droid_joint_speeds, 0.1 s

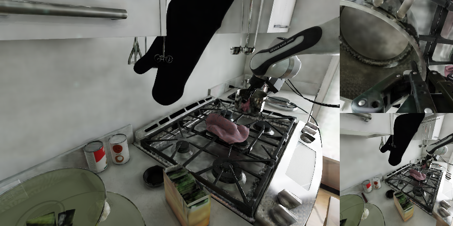R joints -3 13 -28 -110 20 144 -52, 611 -337 161, 38 -12 -92, -10 98 -17, 8. Camera 274 561 503, 65 -62 -43, -69 -72 -1

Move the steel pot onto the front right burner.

[0.14, -0.16, -0.20, -0.22, -0.56, 0.11, 1.05, 1.00]
